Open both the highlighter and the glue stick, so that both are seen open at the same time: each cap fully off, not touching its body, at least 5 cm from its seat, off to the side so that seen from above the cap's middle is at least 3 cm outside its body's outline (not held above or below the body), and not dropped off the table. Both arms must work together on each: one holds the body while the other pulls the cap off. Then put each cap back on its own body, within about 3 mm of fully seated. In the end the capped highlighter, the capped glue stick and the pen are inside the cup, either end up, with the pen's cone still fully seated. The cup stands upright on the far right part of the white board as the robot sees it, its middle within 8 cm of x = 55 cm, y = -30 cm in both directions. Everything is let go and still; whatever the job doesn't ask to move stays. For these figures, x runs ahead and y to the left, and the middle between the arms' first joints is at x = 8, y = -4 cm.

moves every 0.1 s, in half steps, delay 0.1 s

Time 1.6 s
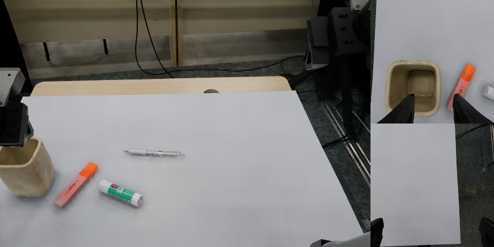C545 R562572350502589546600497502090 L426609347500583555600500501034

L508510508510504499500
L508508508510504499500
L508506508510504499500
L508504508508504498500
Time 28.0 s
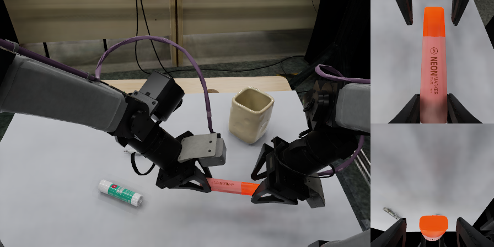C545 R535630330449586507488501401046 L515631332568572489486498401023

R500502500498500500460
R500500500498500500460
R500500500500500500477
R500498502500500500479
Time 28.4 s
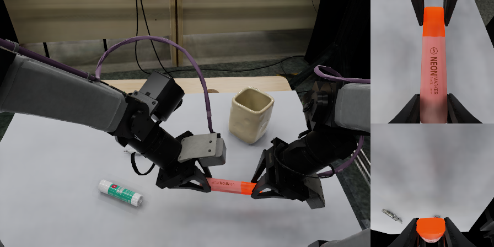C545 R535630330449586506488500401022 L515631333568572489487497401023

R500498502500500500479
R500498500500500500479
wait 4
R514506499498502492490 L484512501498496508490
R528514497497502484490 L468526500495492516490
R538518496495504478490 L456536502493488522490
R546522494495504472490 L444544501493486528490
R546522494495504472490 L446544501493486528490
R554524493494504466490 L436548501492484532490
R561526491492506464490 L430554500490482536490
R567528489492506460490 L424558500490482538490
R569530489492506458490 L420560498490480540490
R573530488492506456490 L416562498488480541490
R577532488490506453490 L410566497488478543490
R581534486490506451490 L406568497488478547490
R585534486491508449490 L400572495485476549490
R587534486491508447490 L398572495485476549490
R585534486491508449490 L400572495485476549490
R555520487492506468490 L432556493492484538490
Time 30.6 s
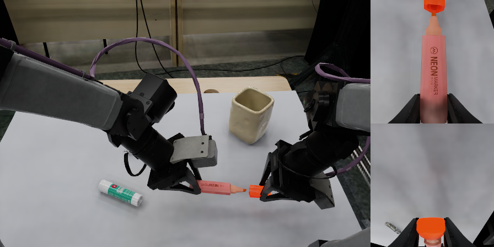C545 R544634329465593505486500401022 L505636334558581491496492400023

R527510489495504484490 L467534486495494522490
R516506491496504492490 L479524485495496514490
R510504493 L483520485494496510490
R506502494 L489516485494498508490
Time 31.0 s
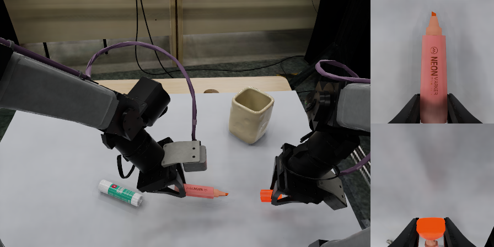C545 R547634329471596504485499401022 L502639334552585492499492400023

R502502494 L495510490
R498500496 L498504494
hold
hold
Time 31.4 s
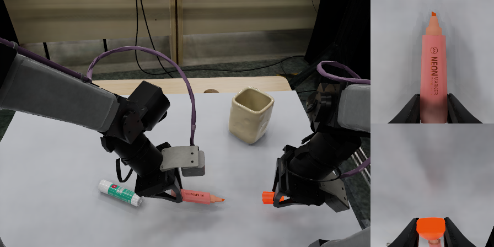C545 R547635328471596503484498401022 L501641333550586491500489401023

R494512502503496514490 L512504503505506486490
R488528501505494528490 L520510507507512474490
R484536505506492534490 L526514509510516466490
R477534511510488535490 L531508514512518463490
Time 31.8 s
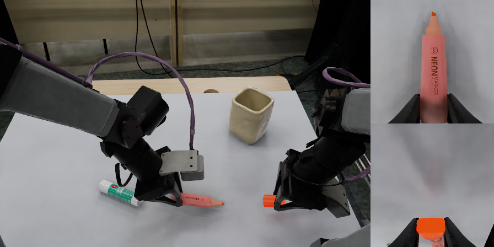C545 R547639326462592501482494402022 L501645331555583489495489401023

R477524519516486531490 L531498518514516463490
R481518521517488525490 L531492518514514465490
R485516517515490519490 L525492515511512473490
R489516515511492513490 L519496513509510478490
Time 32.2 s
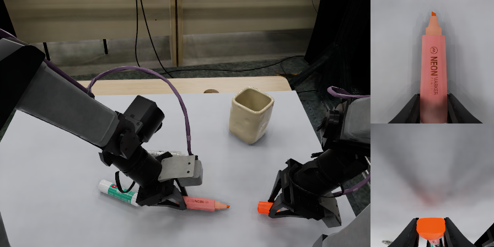C545 R545643327453588503486495401022 L504646332562577489490493401023

R491516514510494508490 L515500513507508482490
R493518512508494506490 L511504511505506484490
R494514510508496506490 L510502508505504486490
R494510510508496506490 L508496506505504488490
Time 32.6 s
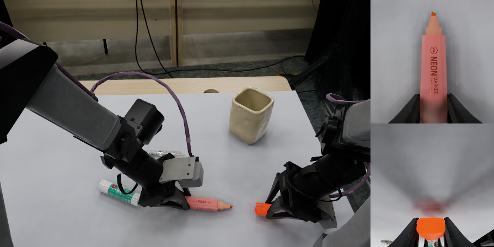C545 R545645327451587504487497401022 L506648333566574489488495401023

R494504510506496506490 L506496506504504492490
R494502510506496504490 L504496504502502494490
R494502508504496504490 L504496504502502494490
R496500508504496504490 L504496504502502494490
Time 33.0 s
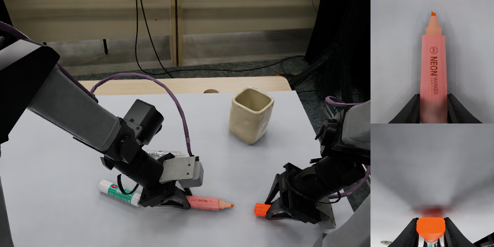C545 R544646328450587505487498401022 L506647333567574489488497401023

R496500506 L502498504
R498500504
R498498506
R500498504
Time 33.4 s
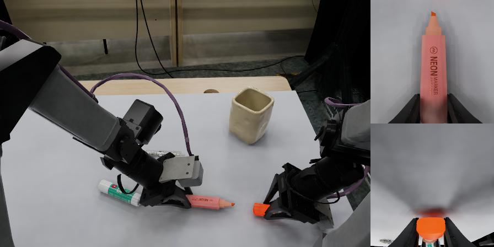C545 R544646328449586505489499401022 L506647334568573489487497401023

hold
hold
R502498502500500500523 L500498498500500500522
R502498502500500500523 L500498500500500500522
R502498502500500500519 L500498500500500500518
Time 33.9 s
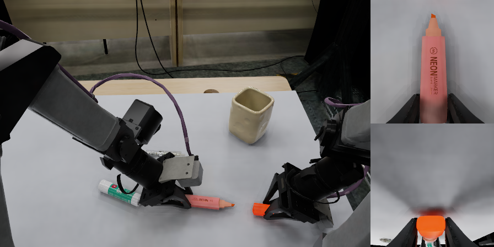C545 R544646328449586505489499401044 L506647334568572489487497401043

hold
hold
hold
R500476498 L496474500
R502452498 L492450502498498500500
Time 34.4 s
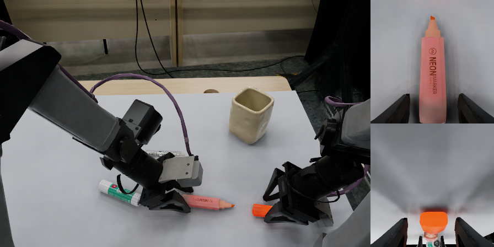C545 R544645328449586505489499401044 L506647333568572489487497401043

R484440495516484495500 L480436497482480501500
R465442488530468492500 L472428497468464502500
R443462479541452488500 L464444490452448506500
R431484470545442486500 L459464482440438507500
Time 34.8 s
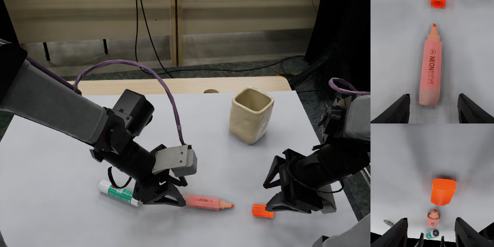C545 R540635330451586512501515401044 L502638334569572491500487401043

R433496473547440484500 L457478474433432509500
R441498487555440481500 L457484470429430508500
R444496499561440479500 L459480474429430508500
R446496505563442479500 L461478480432428507500
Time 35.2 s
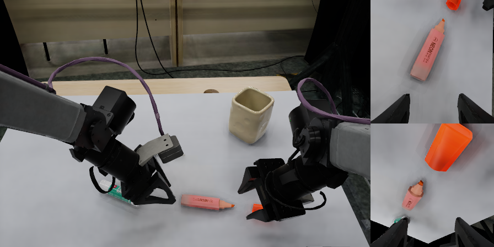C545 R528634324452586516536536414044 L495636330569572491532459415043

R447494509565442481500 L461480478432428507500
R447494513567444481500 L461482474429428508500
R445494517569444481500 L461482472430430506500
R443492521569444481500 L461484472430428506500
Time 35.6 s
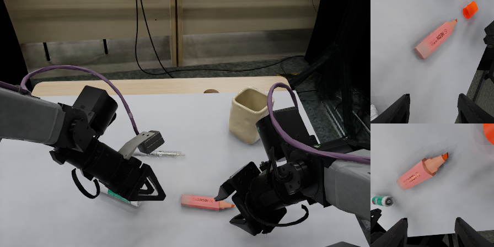C545 R517633321451584524567554449044 L488632328570571494561436452043

R440488529571444484500 L462486468430428506500
R438486535573444486500 L464486466428430506500
R436486537575442488500 L466488466428430504500
R434484539577442488500 L466488466428430504500
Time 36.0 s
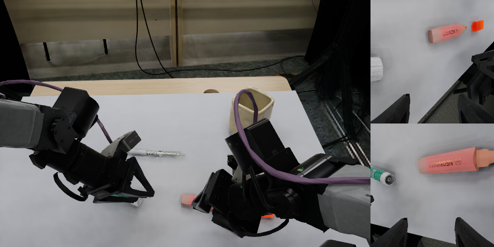C545 R508632322448580530581557485044 L483630325570571496570429492043

R432486541577440490500 L468490462428430504500
R428480544579440492500 L470490462428430504500
R425478548580438494500 L472492461428428502500
R424476546580436494500 L472494461426428502500
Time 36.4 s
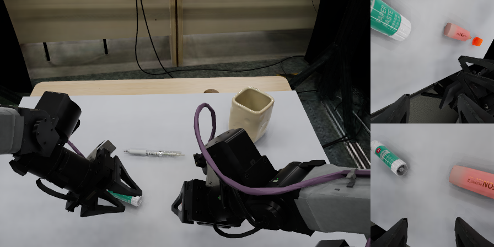C545 R499635324445577533584548527044 L478629321571570498566435538043

R421472548582434496500 L474494459426428502500
R419470548582432498500 L476494459426428502500
R415466548582430500500 L476494457426428502500
R409458547582428502500 L476496457426428500500
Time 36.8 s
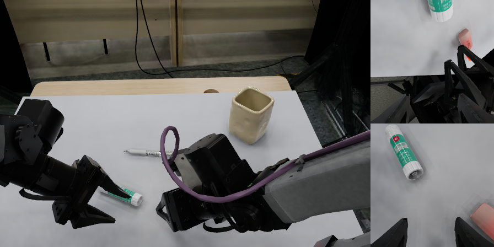C545 R492639328441573534571528564044 L474627317572569501545453576043

R407450547578432506500 L476498457424428500500
R412450542572436506500 L476498455424428500500
R434452529554456509500 L478498455428434500500
R455456518538472510500 L480498455434440501500
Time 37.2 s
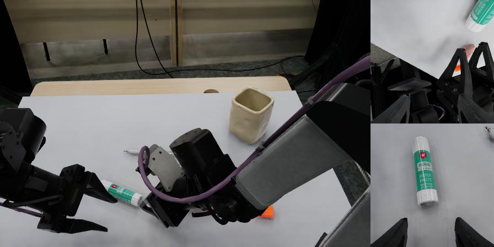C545 R482638333433566533548505588044 L471626313572569505514479597043

R469462510525484511500 L486500463450460501500
R476468507517490511500 L494502470464476502500
R478470507513494513500 L497504478476488503500
R478470507511496513500 L497504482484492503500
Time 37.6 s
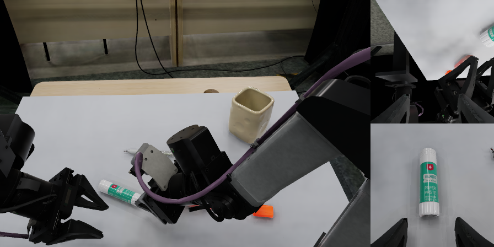C545 R481637333430564533543500590044 L469626311572569505498495600043

R482474507509498510500 L497504484486496503500
R486480505508498508500 L497504484488496503500
R492488506504500506500 L497504488490498503500
R496492504 L496504492494498504500
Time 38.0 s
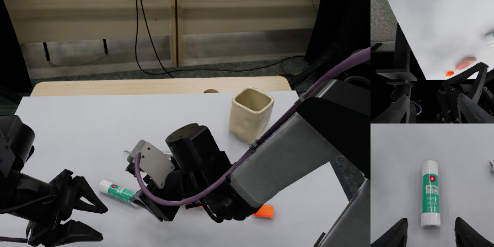C545 R478634334427559535542498591044 L469626309572569503496500600043

L496504496
L498502498
hold
hold
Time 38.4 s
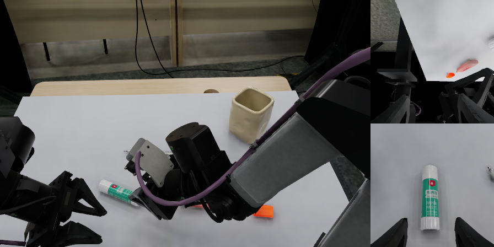C545 R478633334427558535542497591044 L469626309571570502495502600043

hold
hold
hold
R494520500
R488534501500498498500
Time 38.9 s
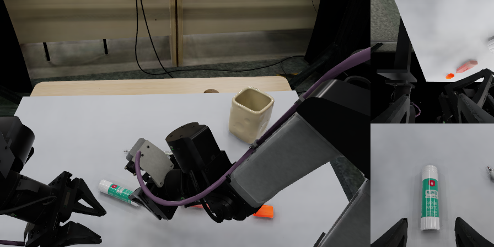C545 R478634334427558535541497591044 L469626309571570502495502600043

R488536501
R488528503
R486514507506500504500
R486514509506500504500
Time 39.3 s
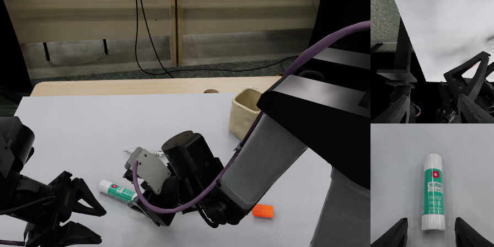C545 R476640333427560533540498592044 L469626309571570502495502600043

R488514507
R492506508
R492506508
R494510508
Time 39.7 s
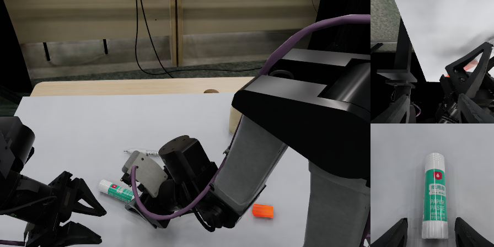C545 R475642334426559533539498592044 L469626309571570502495502600043

R496516506
R498514504
R498510504
R500506504
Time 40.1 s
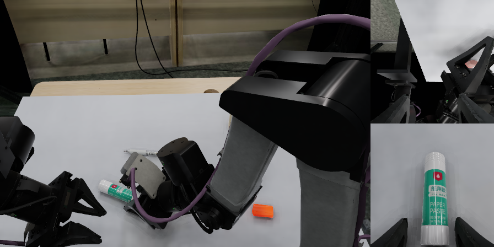C545 R474644334426559533539498592044 L469626309571570502495502600043

R502504504
R504506502
R504506502
R504506502
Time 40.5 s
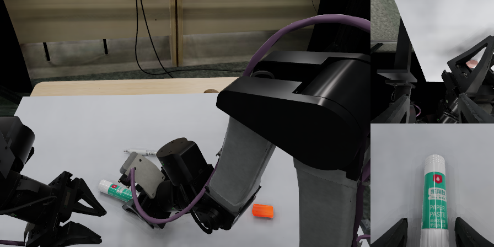C545 R474644335426558533539497592044 L469626309571570502495502600043

R504506500
R504506500
R502504498
R502504498
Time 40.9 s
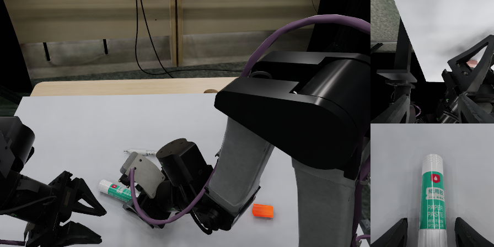C545 R474644335427558534540497591044 L469626309571570502495501600043

R502502498
hold
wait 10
R502502498498500500460
R500500500500500500460
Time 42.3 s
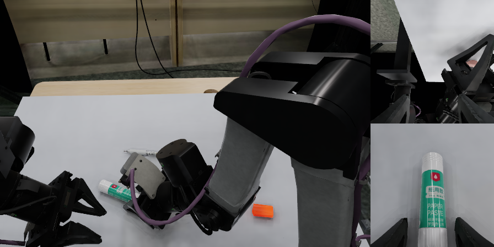C545 R474644335427559534541497591025 L469626309571570502495501600043

R500500500500500500477
R500500500500500500477
R500500500500500500477
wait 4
R502482498 L497482522
R502462498 L494466546
R522436495500484500490 L490444574
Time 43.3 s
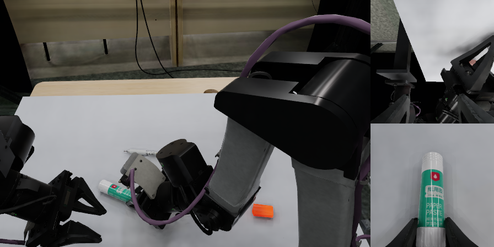C545 R474642334427559534540497592025 L469623313571570503495501600043

R540414494500470502490 L488434583
R567406485500450500490 L488434583
R583410474498434496490 L488434579
R574420458496426496490 L509474553
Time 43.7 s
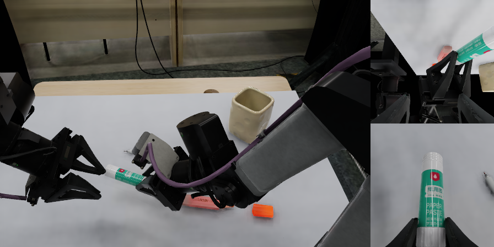C545 R485626338421557524526495596025 L468613329571570504496499600043

R565430443492426498490 L529514527
R541462434490442497490 L528526505494500498500
R521482437488458499490 L516522503
R507490448492472504490 L502510508
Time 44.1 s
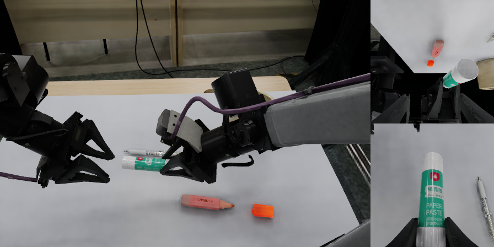C545 R492621334420560505504497600025 L471614330571570501498500600043

R499482472498484506490 L500506506
R497478488502490506490 L500506502
R494476494502492506490 L500506500
R496478500502494506490 L500506498
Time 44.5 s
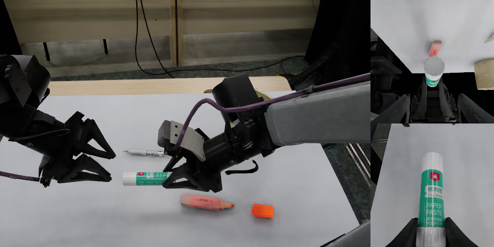C545 R492621330420560499498500600025 L471615331571570502497500600043

R496482502502498506490 L500504498
R498490500
hold
hold
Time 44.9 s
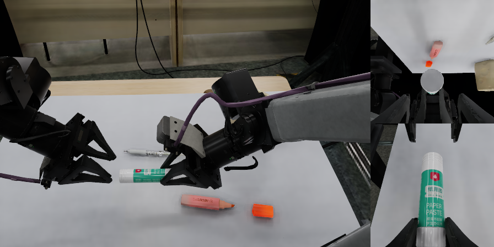C545 R492618330418558498496498600025 L471615330572570502496501600043

R502504500
R502504500
R502504500
R502504500
R502504500
R500504500
R500504500
R500504500
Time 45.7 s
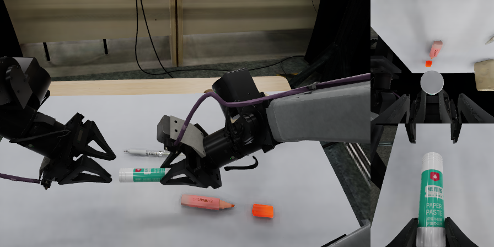C545 R492618330418558498497499600025 L471615330572570502496501600043

R500504500
R500504500
R500504500
R502504500
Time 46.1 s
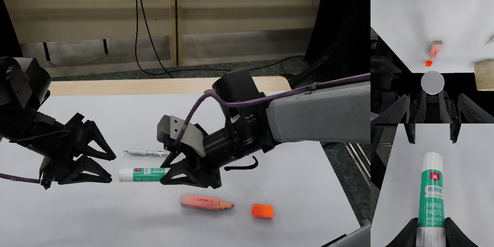C545 R492618331418557498497498600025 L471615330572570502496501600043

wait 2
L510508499500500504500
L518516497500500508500
L518516499500500508500
L516514503502500508500
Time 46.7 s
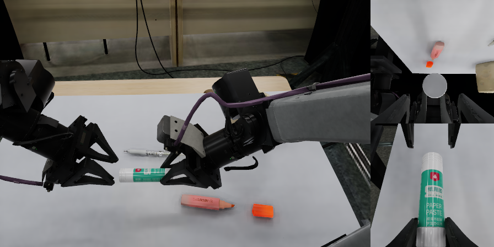C545 R492618330418557498497499600025 L474617329571570500497504600043

L512512509504498508500
L512516507504498508500
L510514506506500508500
L510514506506498508500
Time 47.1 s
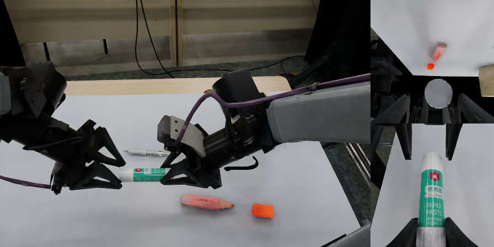C545 R492618331418558498497499600025 L476619329570571500496504600043

L510514508506498508500
L506512506506500506500
L504508508506500506500
L502506508506500504500
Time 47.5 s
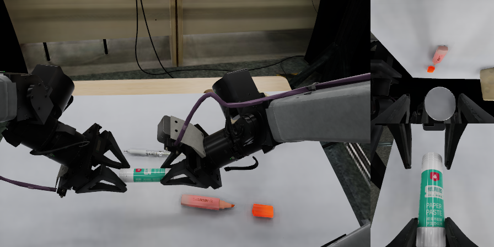C545 R492619331418558498497499600025 L477621329570572500496503600043

L502506506504500504500
L500504504504500506500
L500504504504500506500
L500504504504500506500
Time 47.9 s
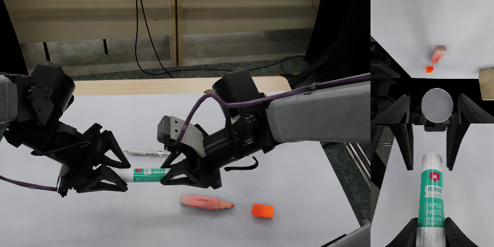C545 R492619331418558498497499600025 L477621330569572501496503600043

L500502504504500504500
hold
L498500502502500502460
L500500500502500502460
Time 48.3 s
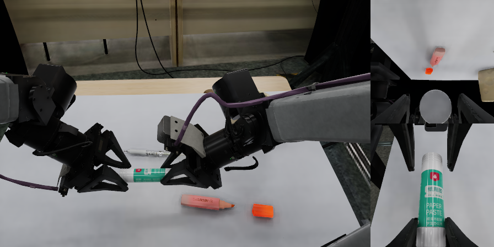C545 R492619330418558498497499600025 L477622330568573502496502600024

L500498500500500500476
L500498500500500500476
L500498500500500500476
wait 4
R512514501496504492490 L484510499497496510490
R524528499493510486490 L470522498497494518490
R534540500489512479490 L458528498495490526490
R544548498487516473490 L448534495492490530490
R544548498487516473490 L448534493492490530490
R550554497488518469490 L440538493492488536490
